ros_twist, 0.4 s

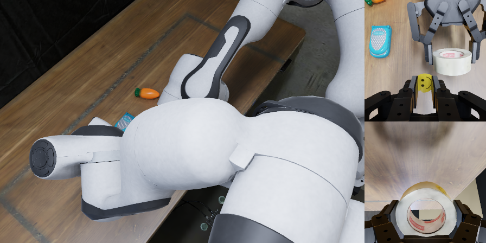R 436 145 102, -5 81 -59, -100 -4 3, 63. L 477 209 176, 6 -49 -87, -100 -3 -6, 16. Camera 110 414 986, 31 -42 -86, -81 -59 0

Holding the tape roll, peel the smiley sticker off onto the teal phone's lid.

right_twist: {linear: {x: -0.044, y: 0.004, z: -0.023}, angular: {x: -0.44, y: -0.01, z: 0.00}}
right_gripper: {position: 0.023}
left_twist: {linear: {x: 0.053, y: 0.095, z: -0.006}, angular: {x: 0.05, y: 0.07, z: -0.04}}
left_gripper: {position: 0.000}
